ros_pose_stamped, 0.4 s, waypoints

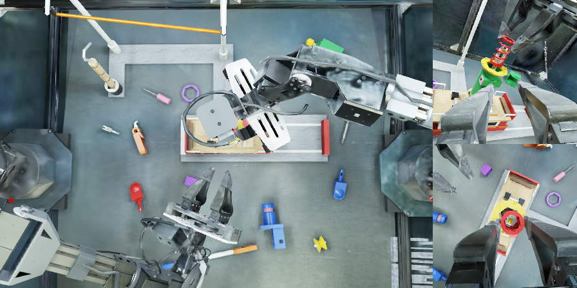R 87 -14 231, -21 41 -89, 89 46 0, 26. L -5 10 199, 95 -31 -1, -27 -82 51, 26. Camera -3 4 857, 8 2 -100, 1 -100 -2
right_pose: {position: {x: 0.0869, y: -0.0136, z: 0.2313}, orientation: {x: -0.504, y: -0.831, z: -0.122, w: 0.202}}
right_gripper: {position: 0.0263}
left_pose: {position: {x: -0.0055, y: 0.0102, z: 0.1989}, orientation: {x: 0.707, y: 0.077, z: 0.640, w: 0.292}}
left_gripper: {position: 0.0261}

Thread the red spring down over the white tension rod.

right_pose: {position: {x: 0.0837, y: -0.0131, z: 0.2390}, orientation: {x: -0.499, y: -0.831, z: -0.123, w: 0.212}}
right_gripper: {position: 0.0000}
left_pose: {position: {x: -0.0053, y: 0.0106, z: 0.1981}, orientation: {x: 0.707, y: 0.076, z: 0.640, w: 0.290}}
left_gripper: {position: 0.0266}
